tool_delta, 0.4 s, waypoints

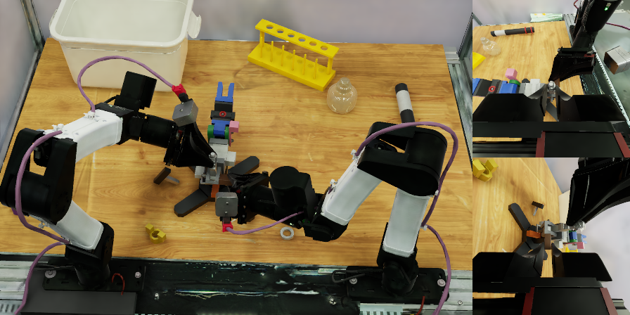R -11 1089 852, -82 21 53, 7 -88 47, 12. L -56 1029 868, 96 27 -10, -11 0 -99, 16. Camera 1199, 0 77 64, 100 0 0

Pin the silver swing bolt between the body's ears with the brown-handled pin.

R499497498489501473488 L501501501500501500484
